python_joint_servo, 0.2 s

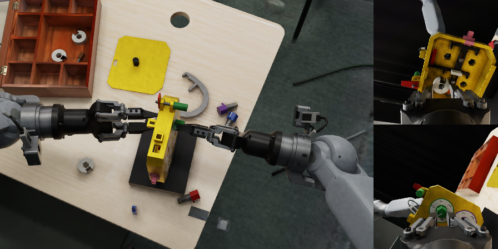R joints -12 73 -52 55 90 -29 -63, 439 186 134, -18 98 2, 46 10 -88, 19. L joints 23 -16 56 -79 43 -45 -53, 427 244 136, 44 -90 -8, -27 -5 -96, 33. Camera 108 33 1015, 35 15 -92, 40 -92 0
right.servo_j([-0.205, 1.276, -0.901, 0.954, 1.578, -0.506, -1.092])
right.gripper.move(0.019)
left.servo_j([0.405, -0.276, 0.980, -1.386, 0.745, -0.779, -0.928])
left.gripper.move(0.033)

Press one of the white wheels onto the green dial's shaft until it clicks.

right.gripper.move(0.000)
left.servo_j([0.366, -0.278, 1.026, -1.402, 0.730, -0.761, -0.922])
left.gripper.move(0.000)
